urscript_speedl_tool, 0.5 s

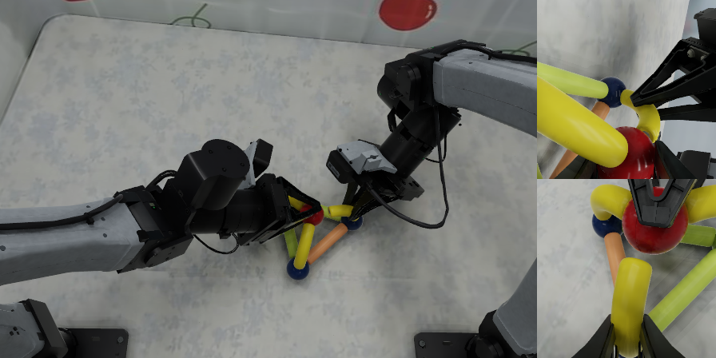R 123 606 223, -54 69 -49, -48 23 85, 16. L 49 587 212, 84 52 18, 50 -86 11, 34. Camera 678, 0 91 41, 100 1 0

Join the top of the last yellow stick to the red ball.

speedl(in_tool([0.000, 0.000, 0.000, 0.00, 0.00, 0.00]), a=5) # right
rq_move(253) # right
speedl(in_tool([-0.001, 0.001, 0.000, 0.00, 0.00, 0.00]), a=5) # left
rq_move(195) # left
